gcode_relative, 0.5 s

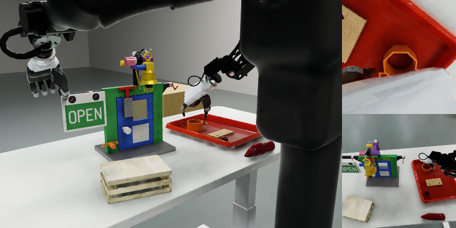R 549 -206 62, 10 -13 -99, 80 60 0, 78, tips -28 89 192, -31 187 210, -42 112 160, -63 117 152, -84 123 145. L 500 341 215, -5 -50 -87, 100 -9 -1, 8, tips 23 126 188, 24 172 197, 32 129 148, 54 134 141, 75 138 136. Camera -334 658 391, 74 -62 -25, -64 -77 0

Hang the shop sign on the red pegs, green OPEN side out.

T1 G91 G1 X0.0 Y0.0 Z0.0 A0.0 B0.0 C0.0 S82.1
T2 G91 G1 X6.6 Y-0.4 Z-2.3 A0.0 B0.0 C0.0 S0.0
